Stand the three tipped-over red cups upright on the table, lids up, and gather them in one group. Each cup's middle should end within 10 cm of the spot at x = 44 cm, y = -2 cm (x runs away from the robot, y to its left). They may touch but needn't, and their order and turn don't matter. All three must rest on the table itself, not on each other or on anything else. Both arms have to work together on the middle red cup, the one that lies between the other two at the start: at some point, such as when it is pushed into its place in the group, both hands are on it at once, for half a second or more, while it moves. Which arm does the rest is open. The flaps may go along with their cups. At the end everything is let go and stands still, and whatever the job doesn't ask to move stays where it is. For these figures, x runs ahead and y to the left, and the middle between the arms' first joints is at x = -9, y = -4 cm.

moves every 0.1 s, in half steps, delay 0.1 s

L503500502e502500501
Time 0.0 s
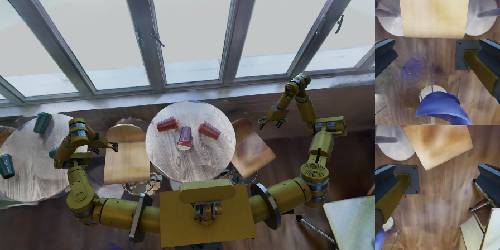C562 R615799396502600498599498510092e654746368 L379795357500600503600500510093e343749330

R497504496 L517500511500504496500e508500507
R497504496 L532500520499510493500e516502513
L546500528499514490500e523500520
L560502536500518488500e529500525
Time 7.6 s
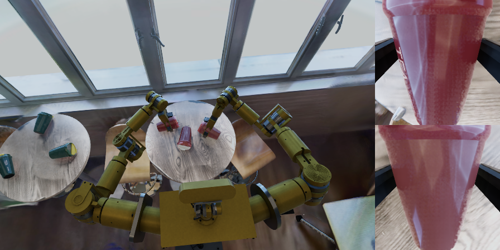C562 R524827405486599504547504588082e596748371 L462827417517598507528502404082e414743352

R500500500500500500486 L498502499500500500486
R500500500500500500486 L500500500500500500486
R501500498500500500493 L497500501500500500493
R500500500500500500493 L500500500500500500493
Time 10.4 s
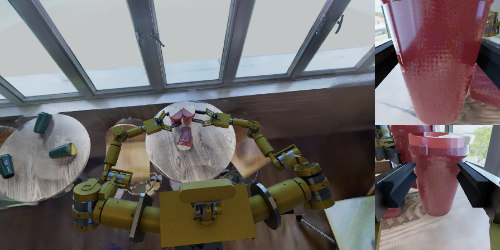C562 R502803424403506523523497597052e620793340 L480803422592501539539504408078e386791319

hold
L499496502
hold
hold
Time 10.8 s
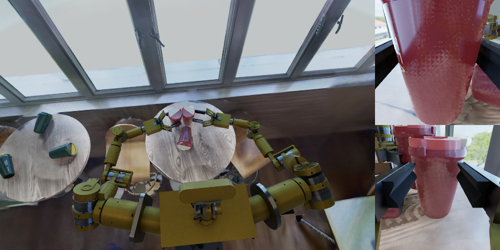C562 R501804424403505524524499597052e619793339 L480804422592500539539502408078e386791319

hold
L498500492499502497490
L496500482499504497490
L495504479499504497490
L494506478499506497490
L494506478499506497490
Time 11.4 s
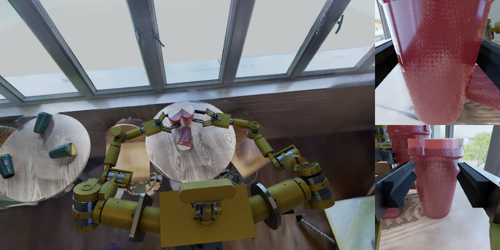C562 R501804424403505524524499597052e619793339 L480804417594498535535501406078e386792319

L494508483500504496490
L495512484500504496490
L495516484499506497490
L497514489499506497490
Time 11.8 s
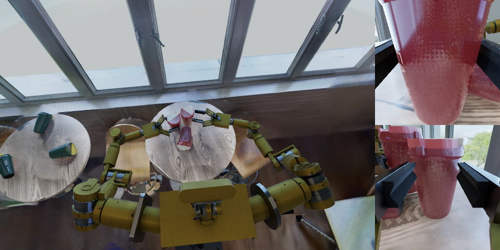C562 R501804424403505524524499597052e619793339 L479807413595495531531500405078e385791320

L497514496500504496490
L498514499
L499510502
R500500500500500500539 L500504500500500500514
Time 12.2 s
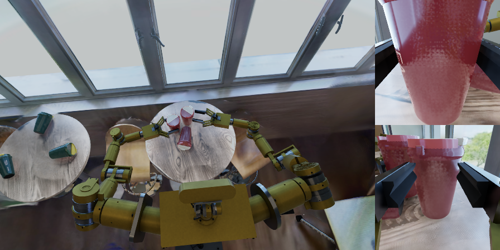C562 R501804424403505524524499597052e619793339 L478810413595494529530500404078e386789323

R500500500500500500539 L500500500500502500514
R500500500500500500527 L500500500500502500511
R500500500500500500508
hold
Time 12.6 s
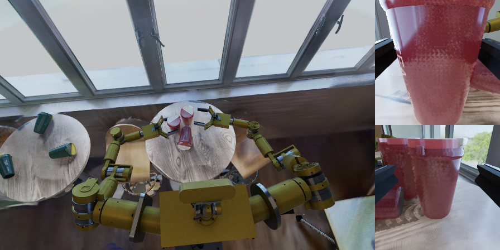C562 R501804424403505524524499597091e619793339 L478809413596493529529500404091e386788324

hold
hold
R513492498 L489492496
R524484493 L477484492
R540478490 L461478488
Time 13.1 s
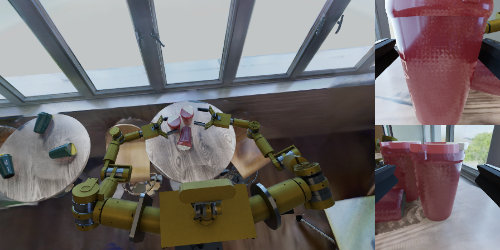C562 R503802423403505523523500597091e622794339 L476807412596493529529500404091e384789323

R550472489 L451472485
R557468488 L443470482505502507500
R560468487 L443470480509506512500
R540472490 L448472478516512520500
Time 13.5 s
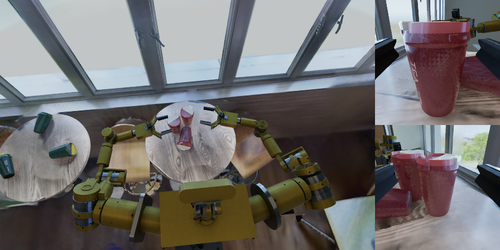C562 R514794421403505523524500597091e631794337 L466800408596496526526504404091e376789319

R519476495 L453474478520516525500
R513474498 L477470476522516526500
R512472500 L500470470522514526500
R510472499 L519472469523516524500
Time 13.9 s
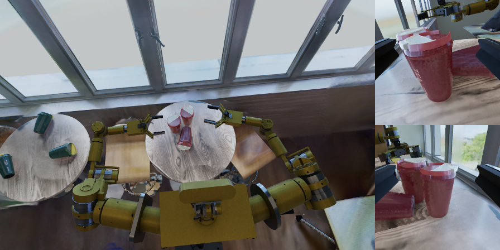C562 R517788420403505523523500597091e637793336 L461794402598511515512522403091e369784322

R508474498 L530474475522518526500
R508476498 L534472480522518526500
R510476499 L533472482523518524500
R509478500 L532474483523518524500
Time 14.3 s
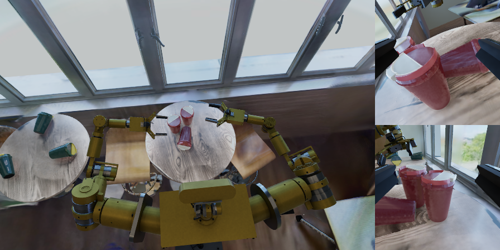C562 R519782419403505523523500597091e640791337 L468790396596528504493538408091e369779328

R507478499 L530474487523516524500
R507478499 L529476489523516524500
R507480499 L528478486522518526500
R505482498 L527478488522518526500
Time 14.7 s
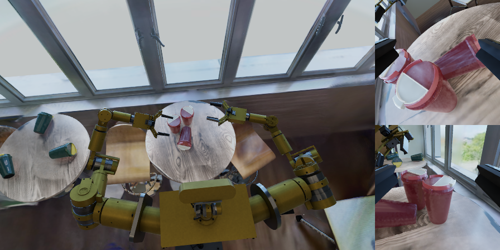C562 R520778419403505523523500597091e643790338 L473786393589546499473549417091e372771336

R505484498 L525478491523518524500
R505486498 L523480492523518524500
R504486500 L520480493523516524500
R504488500 L515484494521516523500
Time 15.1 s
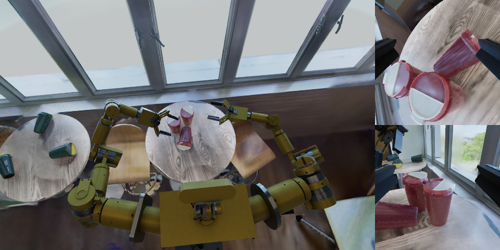C562 R521775418403505523523500597091e644789339 L478783391578563497453555431091e377761345

R504492500 L512488495520518525500
R502496501 L509492500513510514500
L506492501505502503500
hold
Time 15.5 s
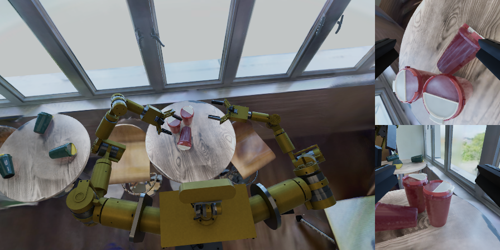C562 R521774418403505523523500597091e645789339 L480781390571571498442556440091e382754349

hold
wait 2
L501504498501502503500e503498502
L511514492507506508500e510490506
L523526488514512517500e522480510
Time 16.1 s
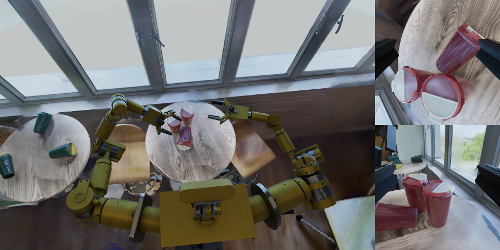C562 R521774418403505523523500597091e645789339 L480783390568573498439555442091e383752350

L529536481518518526500e535470515
L531542481524522531500e545462518
L532548479528526536500e550456516
L529550481532528538500e555452517
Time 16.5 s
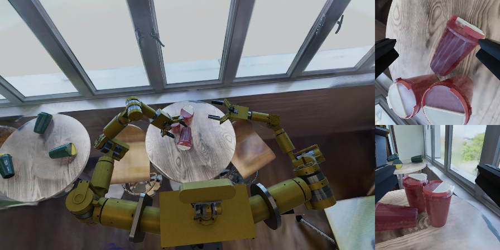C562 R521774418403505523523500597091e645789339 L485793386550587502420546461091e391746353

L521548487535530540500e557452513
L513546493535530540500e559452510
L507542499536530538500e559452505
L500536504534528537500e554456502
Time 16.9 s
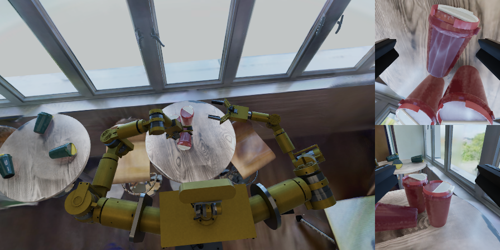C562 R521774418403505523523500597091e645789339 L488803385525595518404527490091e403736355

L495528509530526533500e550460500
L493520508524522527500e540468497
L493512508518516521500e531476497
L499506506511510513500e520486497
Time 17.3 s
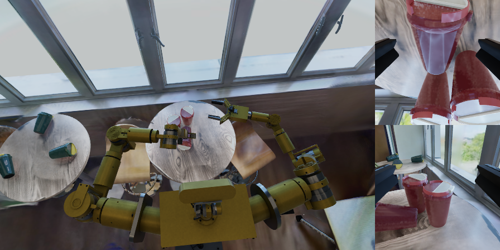C562 R521774418403505523523500597091e645789339 L486808386509594532401506509091e411730355

L501502503504504505500e507494499
hold
hold
hold
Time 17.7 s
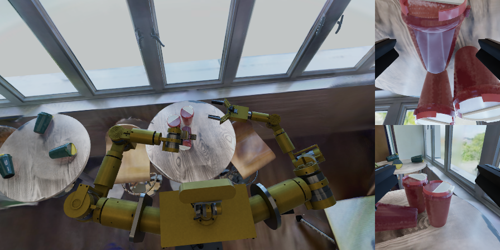C562 R521774418403505523523500597091e645789339 L486809387507594534401504511091e413729355

hold
L503510504
L506520510501498498500
L503518506
L503520504
L505524507
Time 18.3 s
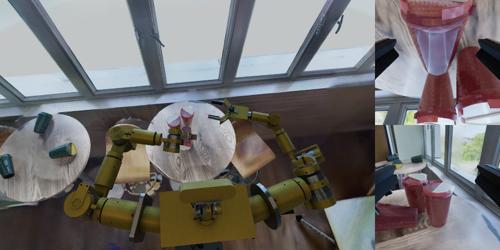C562 R521774418403505523523500597091e645789339 L488812389508593535401505511091e413731354

L503524506
L502524508
L502526508
L502524505
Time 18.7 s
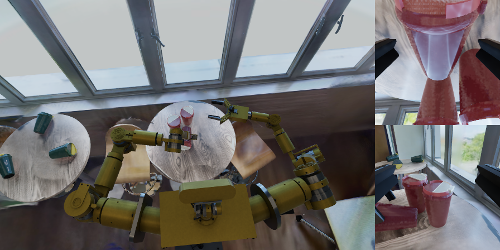C562 R521774418403505523523500597091e645789339 L488817391508593535401505510091e414733354

L502526505
L502528508
L501524507
L501524507
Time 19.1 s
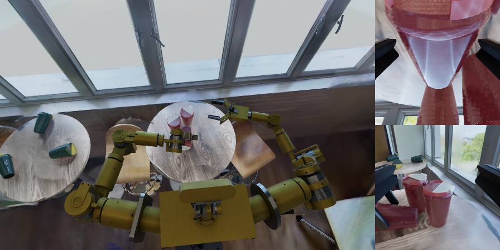C562 R521774418403505523523500597091e645789339 L489822392508593535401505510091e415736353

L502526508
L500518504
L499514502
L500514504
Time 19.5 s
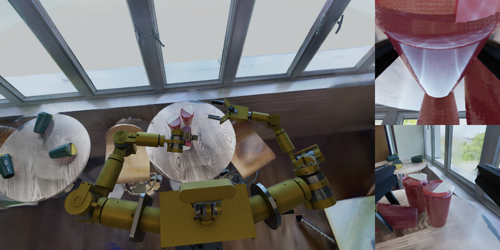C562 R521774418403505523523500597091e645789339 L489826393508593535401505510091e415738353

L501510503500500500493
L500504500500500500493
L498500499500500500486
L500500500498500499486
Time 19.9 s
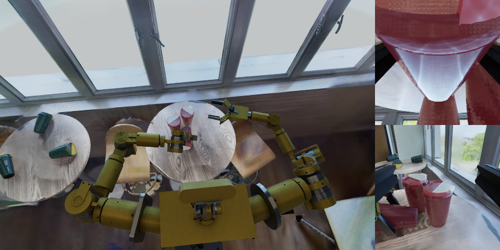C562 R521774418403505523523500597091e645789339 L489827394508593535401505511081e415739353

L500500500498500499486
L500500500500500500486
L500500500500500500493
L500500500500500500493
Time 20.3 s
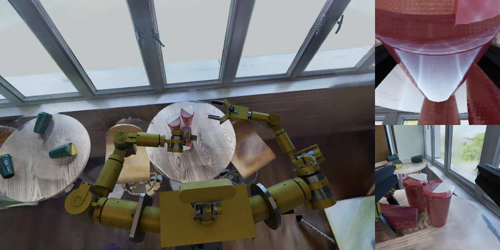C562 R521774418403505523523500597091e645789339 L489827394508594534401505511078e415739353

L500494500497494496493
L500486500498490492490
L508482502495482484490
L515482502492474477490
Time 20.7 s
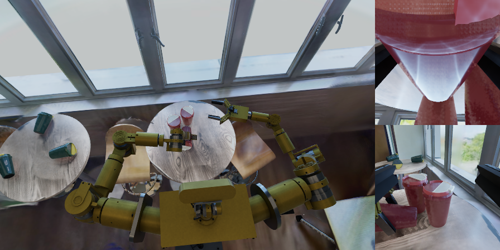C562 R521774418403505523523500597091e645789339 L490825394512594533401512502078e413739353

L520482502490472476490
L520482502490472476490
L521482500493472476490
L518484501493472476490
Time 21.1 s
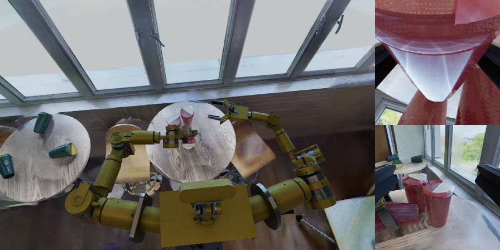C562 R521774418403505523523500597091e645789339 L495821394522592531407529479078e408741353

L518486501490472476490
L518486501490472476490
L518486501493474476490
L514488499493474476490
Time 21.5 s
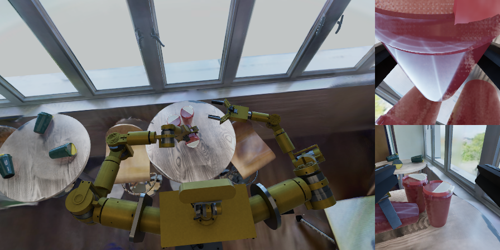C562 R521774418403505523523500597091e645789339 L499817394532589531421544458078e404746352

L513490501490472476490
L513490501490472476490
L514488499491472475490
L513490498491474475490
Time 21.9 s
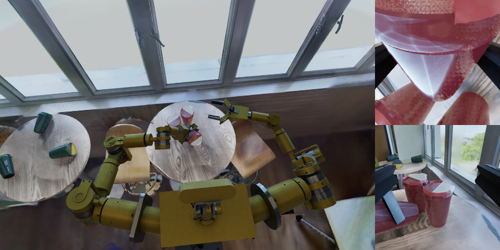C562 R521774418403505523523500597091e645789339 L503814395542584534442554439078e400752350

L513492498492474477490
L512494500492472477490
L514494496490474476490
L511494497490474476490
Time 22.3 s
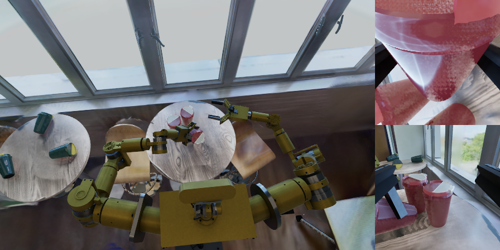C562 R521774418403505523523500597091e645789339 L506812395549578539467558425078e397760347

L511496497490472476490
L509496496490472476490
L509496496493474476490
L512498495493474476490
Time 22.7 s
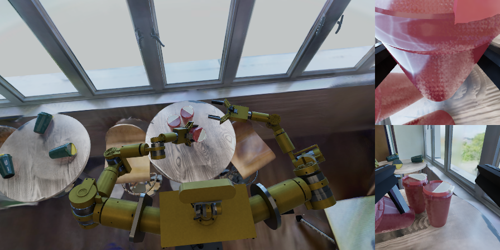C562 R521774418403505523523500597091e645789339 L508809396553571546496557418078e396769341

L511502492490474476490
L511498492490474476490
L508498493490472476490
L508500493490472476490
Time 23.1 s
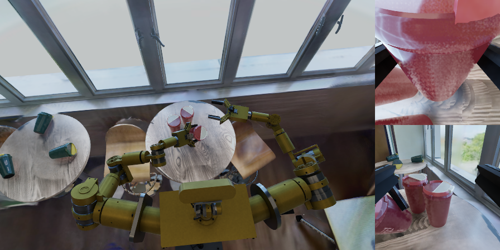C562 R521774418403505523523500597091e645789339 L510808396555563554524550417078e398779333

L511500492490474476490
L510500494490474476490
L508502493491474475490
L508502493491474475490
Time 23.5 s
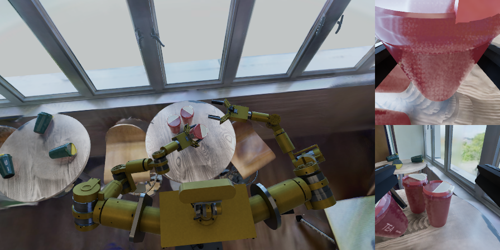C562 R521774418403505523523500597091e645789339 L511806397554556563550538422078e403787324

L507506492490474476490
L507504492490474476490
L507502492490472476490
L506502494490472476490
